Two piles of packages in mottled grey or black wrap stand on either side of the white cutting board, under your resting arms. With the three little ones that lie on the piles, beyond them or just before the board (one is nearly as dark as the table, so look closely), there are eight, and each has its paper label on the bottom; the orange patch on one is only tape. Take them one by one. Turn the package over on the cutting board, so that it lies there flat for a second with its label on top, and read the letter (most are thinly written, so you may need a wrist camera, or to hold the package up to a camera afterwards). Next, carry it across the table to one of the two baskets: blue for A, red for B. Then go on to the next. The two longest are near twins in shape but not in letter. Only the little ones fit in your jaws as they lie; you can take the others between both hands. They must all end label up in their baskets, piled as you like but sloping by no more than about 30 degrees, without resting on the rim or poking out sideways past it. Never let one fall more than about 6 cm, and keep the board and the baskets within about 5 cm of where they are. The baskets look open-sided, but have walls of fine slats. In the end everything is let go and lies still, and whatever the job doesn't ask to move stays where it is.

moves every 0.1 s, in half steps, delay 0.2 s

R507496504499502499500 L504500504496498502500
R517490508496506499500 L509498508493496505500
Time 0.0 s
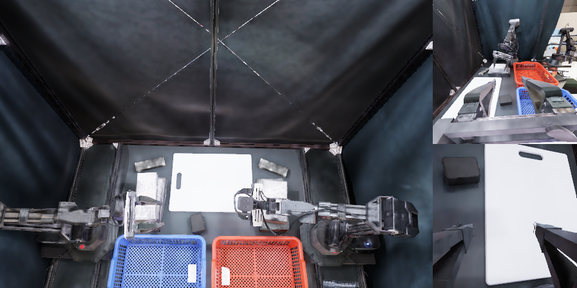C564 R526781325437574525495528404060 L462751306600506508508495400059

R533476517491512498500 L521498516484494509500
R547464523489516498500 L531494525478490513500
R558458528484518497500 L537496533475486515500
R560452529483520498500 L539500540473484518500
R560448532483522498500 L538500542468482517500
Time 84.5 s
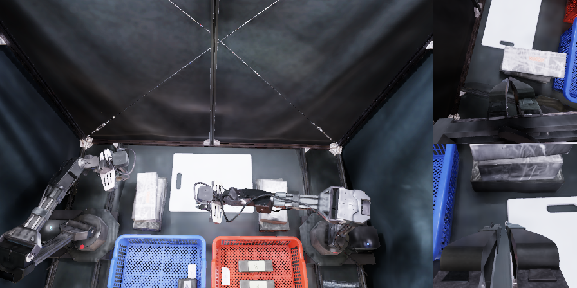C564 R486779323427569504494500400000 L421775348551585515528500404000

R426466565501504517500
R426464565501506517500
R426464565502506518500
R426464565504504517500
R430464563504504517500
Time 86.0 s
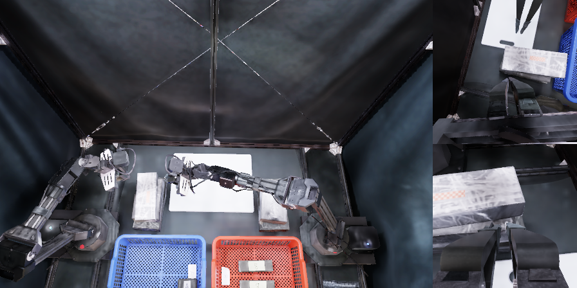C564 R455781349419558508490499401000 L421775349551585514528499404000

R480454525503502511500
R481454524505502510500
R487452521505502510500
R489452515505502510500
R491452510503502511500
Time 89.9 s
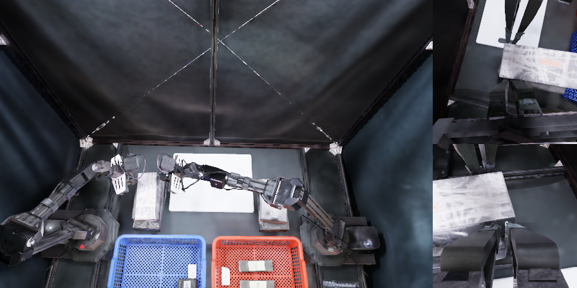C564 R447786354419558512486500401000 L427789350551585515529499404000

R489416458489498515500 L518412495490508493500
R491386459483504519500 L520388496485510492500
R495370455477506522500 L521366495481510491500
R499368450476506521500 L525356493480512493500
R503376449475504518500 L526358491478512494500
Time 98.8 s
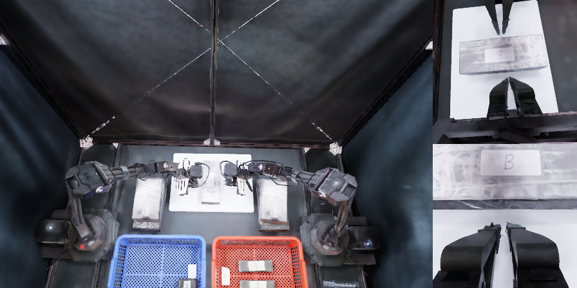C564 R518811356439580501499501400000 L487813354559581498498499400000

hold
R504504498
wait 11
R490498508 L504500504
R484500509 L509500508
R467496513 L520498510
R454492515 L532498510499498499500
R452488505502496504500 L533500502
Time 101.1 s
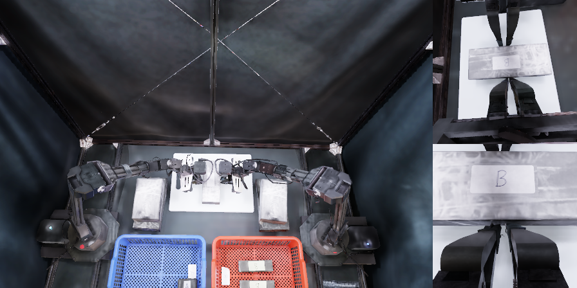C564 R513811358440580501499500400000 L491810357560580499500499400000

R487426470505496507500 L533440463504504496500
R495420455506496505500 L538432451504504496500
R504420439506496505500 L547428435504506496500
R507426429503494505500 L549430428504506496500
R510430426503494505500 L551432425504506496500
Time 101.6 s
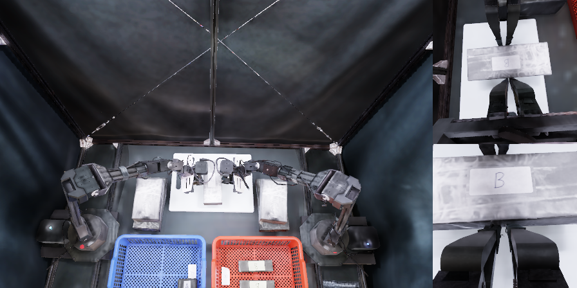C564 R514803355440580501498500400000 L493803353560580500502499400000

R513432428502496504500 L551432425503506494500
R514436424 L553432424504506493500
R514438424 L551436422503506494500
R517444421503496503500 L552436421503506494500
R517448421 L554436422504506493500
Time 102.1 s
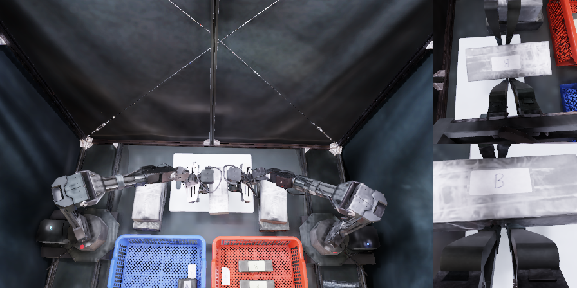C564 R520790342439579501498500400000 L499792340560580500502498400000

R518452420503494503500 L554440419504506493500
R520452421501494501500 L554442419504506493500
R520458418 L555444415504504493500
R520460418 L555446415504504493500
R521468417503496500500 L555452415504504493500
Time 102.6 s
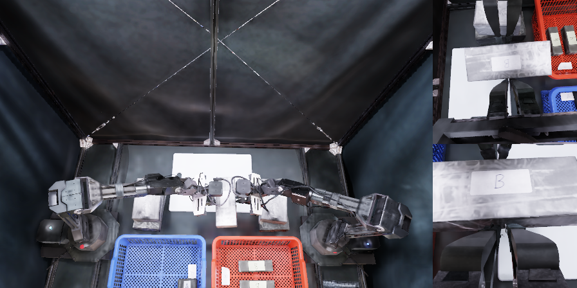C564 R527781327440580501498500400000 L506784325559581500502498400000

R522470418 L558454415502506491500
R522476415503494500500 L556464413502506491500
R524480417501494501500 L558470412502504491500
R524484417501494501500 L559476413503504494500
R524488417501494501500 L558478415503504494500
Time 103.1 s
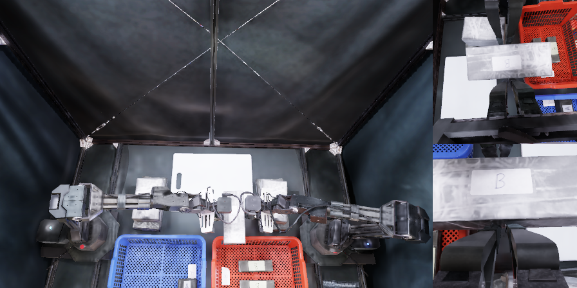C564 R534775310441581501498499400000 L514777309560580500502499400000

R524490417501494501500 L556482416501504493500
R525492418501492501500 L557484419502502491500
R524498419501492501500 L557488422502502491500
R524500419503494500500 L555490423502502491500
R524502419504494501500 L555492423502502491500
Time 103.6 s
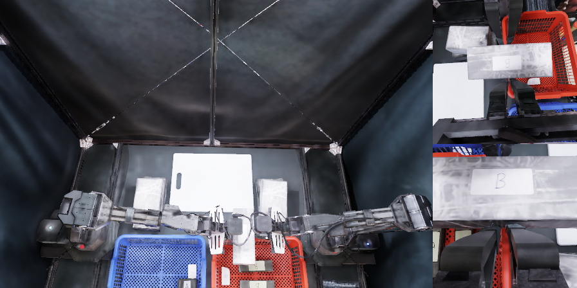C564 R542774293443582499498497400000 L522776292559580500501499400000

R525504421504492501500 L556492426502502489500
R524506425506492503500 L553494429502502486500
R520508432504494501500 L549494436502502486500
R514506445503494503500 L543492452502502486500
R510506456504494501500 L539492460502500486500
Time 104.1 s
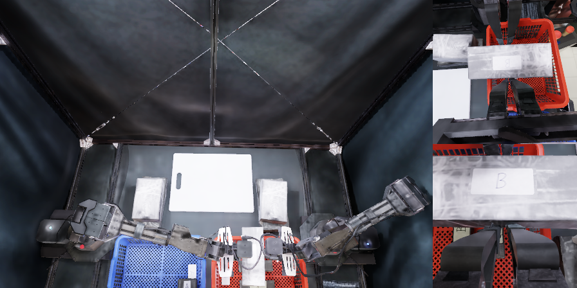C564 R550776277444583498499496400000 L529778276562579500501499400000

R508508464504496501500 L536490465502500486500
R505506470506496503500 L532490467502502486500
R504504471506496503500 L528486472501502487500
R500504476504496501500 L527486476501502487500
R498502482 L525486482499502489500
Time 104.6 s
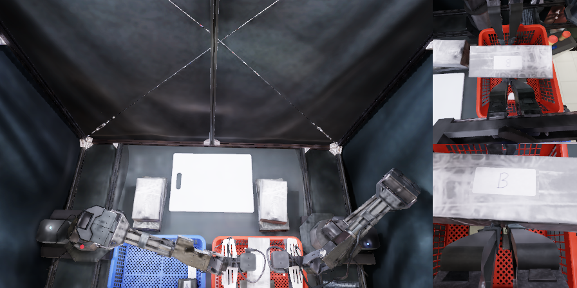C564 R554778268445583497500497400000 L534779269565576501502500400000

R496498483 L522488482501502490500
R496498480 L523488480501502490500
R496498478 L521488476501502490500
R495498479 L522488479501502490500
R492494485503498505500 L519486485500502492500
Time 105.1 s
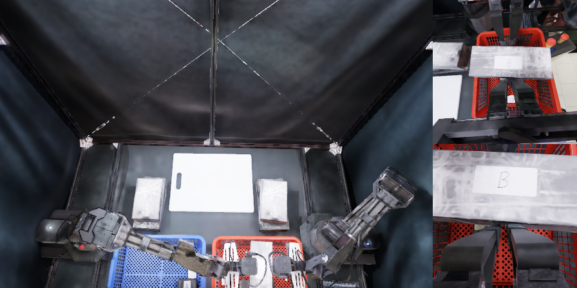C564 R556779265446584498500497400000 L536780266567574501502500400000

R491494489 L516484488500502492500
R488492492 L515484489500502492500
R488492492 L514488491501502493500
R488492492 L514486494501502493500
R488492492 L512490492500502494500
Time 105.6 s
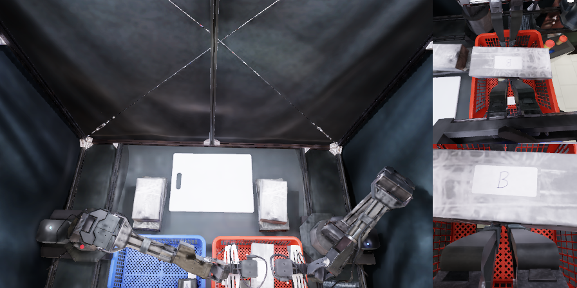C564 R557779264446584498500498400000 L536780264568573501502499400000

R488492492 L512488495500502494500
R488490495 L512486495500502494500
R488490495 L511486497
R490500493 L511496497
R488508495500496503500 L511506499501500496500
R491528498500494503500 L511528499501498499500
R492546500502492504500 L510548504500496500500
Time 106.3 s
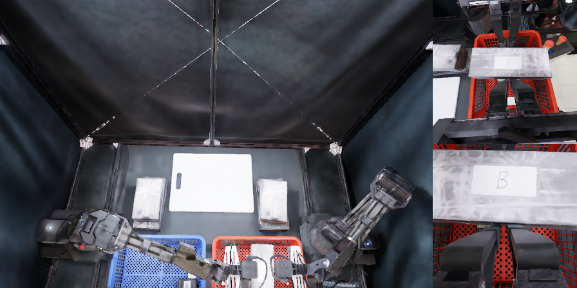C564 R557780263446584498501498400000 L537780263569573501502499400000

R492560503502494504500 L507564507501494501500
R490566505502494504500 L506570508501494501500
R490546505 L506548508
R492538503 L506544508501500501500
R492538503 L508540510
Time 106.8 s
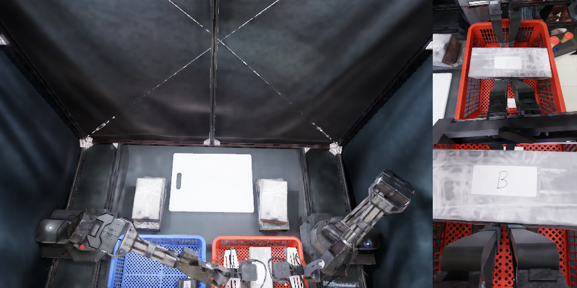C564 R557791263445584495504497400000 L537791262567574503505499400000

R492540503 L506544511
R493526502 L506530511
R492522503503498500500 L506526514501500501500
R492520503 L508520512
R495522503 L506520514
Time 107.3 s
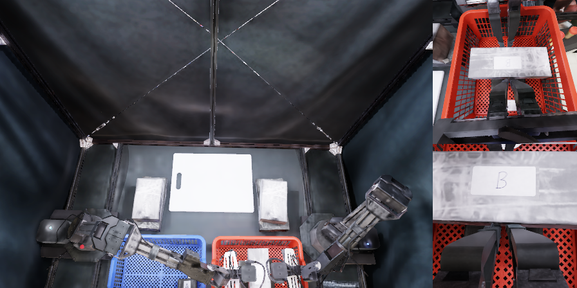C564 R557799263445583495505498400000 L537799262566575502505499400000

R495518503 L508516512
R496518504 L509516514
R495512503 L508512512
R495512506 L506510514501498499500
R495512506 L506510514
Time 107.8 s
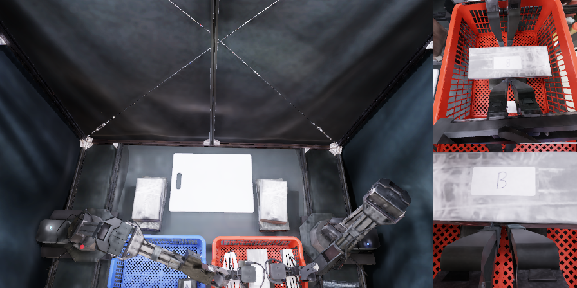C564 R557803263445584495505498400000 L537803262565576502505499400000

R495508503 L506510514
R495504503 L508506515
R493502505 L508502512
R495502506 L508502512
R493500505 L508502515
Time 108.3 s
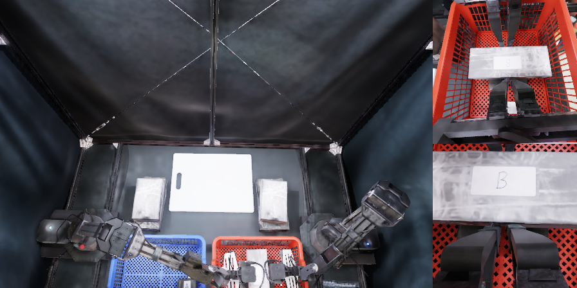C564 R557805263446584495506498400000 L537805262565576503505499400000

R495500506 L508500515
R496500504 L508502512
R495498503 L508502515
R495500503 L508500512
R495500503 L508502512
R495500503 L508500515
R495498503 L508500512
R495500503 L508502515
R495500503 L506500514
R493498505 L506502514
R495498503 L508500512
R495498503 L508500515
R496500504 L508500515
R496500504 L508500512
R495500503 L508500512
R497498503 L503502508501500501500
R502494504503500500500 L499502507
R510478504 L490488502503500503500
R520462502501500496500 L481472497503500505500
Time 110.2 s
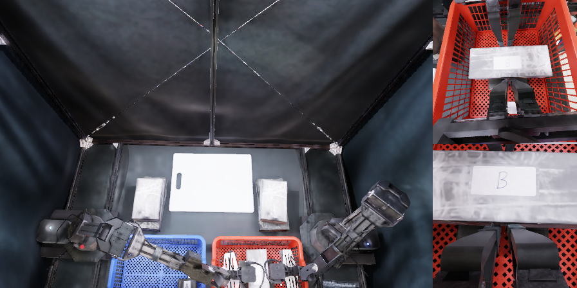C564 R557805263446584495506498400000 L536805262565576503505499400000

R524436500501500496500 L479440500
R526420501501502496500 L479408503501500499500
R524422516504506493500 L490406518
R524434530506510487500 L495420533500500494500
R524454548509514484500 L503442554
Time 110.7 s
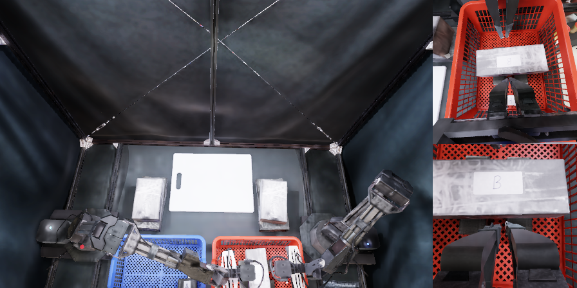C564 R561794266448585499505501400000 L534797264563578504506501400000

R523468561509518481500 L510458576500498494500
R522478568509520478500 L510472584
R521478570506518478500 L512472583500498494500
R522482568502516480500 L511474577498498493500
R524484570500516482500 L511476577498498493500
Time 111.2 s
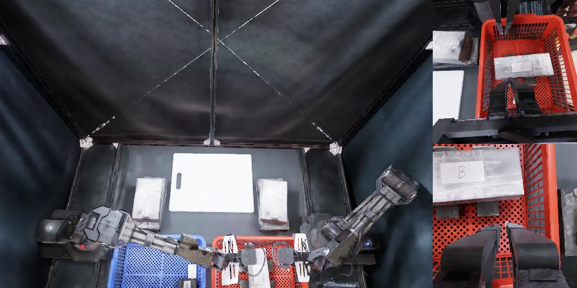C564 R567786279460591510496509400000 L535789276564576504506501400000

R522486568496516483500 L513478579500498494500
R522486568492514485500 L511478577500500494500
R519486568489514488500 L511480577500500494500
R518488567490514491500 L514476577500498492500
R518490564488512495500 L514476577500496492500
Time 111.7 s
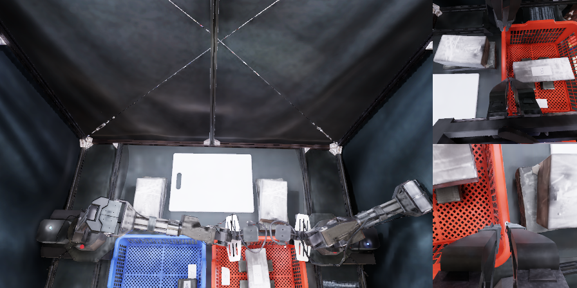C564 R573783295474596512488509401000 L538787293566575504506501400000

R516492563487510496500 L518476575500498492500
R515492562489510501500 L518480575498498493500
R515492562489512503500 L518486578498498493500
R513492560489510506500 L518494578
R513492563489510509500 L520500577498498496500
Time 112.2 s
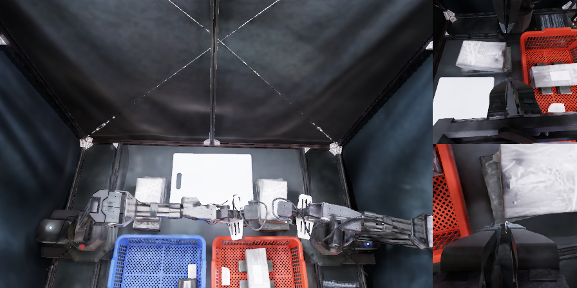C564 R578782311478597508481503402000 L541783310570572505507500400000

R512496567491510510500 L518500578498498496500
R514498569491510513500 L517502577500498494500
R512498573495510517500 L515506576
R514498577498510520500 L517506577498498496500
R513500576503510521500 L517506574
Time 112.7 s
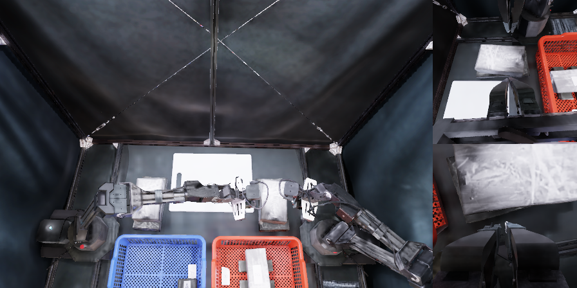C564 R583782325472596504477498403000 L545783327572569506507500400000

R511502569504510520500 L513508566498498496500
R506500554505508515500 L511504550
R502500545505506512500 L512506540
R500500535505504512500 L511504529
R500500535506504511500 L509504526500500497500
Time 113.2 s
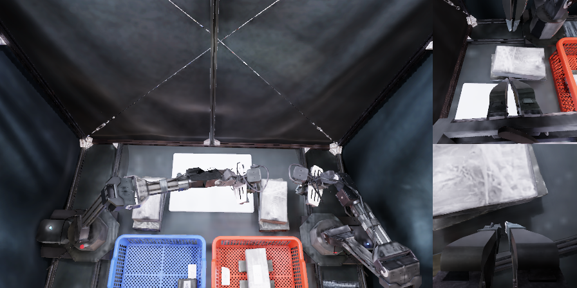C564 R587783339462592509471498404000 L547785342573568506509500400000

R500500530505506510500 L507502525
R500500524502504507500 L507502522
R499502516500502506500 L506498514
R498500514500502506500 L505500512
R497500516502502507500 L505500512
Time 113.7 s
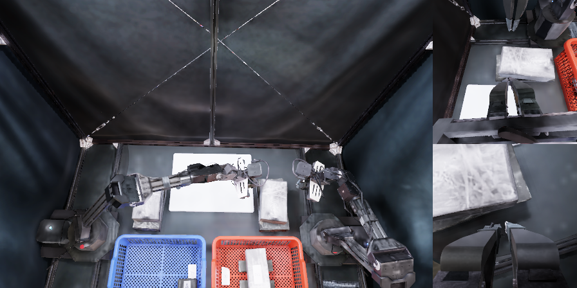C564 R589784345458590514469500405000 L548786347574567506509500400000

R498500517502502507500 L507504517
R498502511 L505502512
R498500509 L505498507
R495500503 L503498503
R495500503
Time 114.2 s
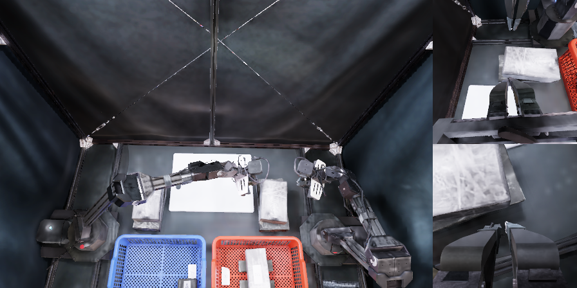C564 R589784347456588516469502405000 L549787350574567506509500400000

R495500503
R495500503
R497500503
hold
hold
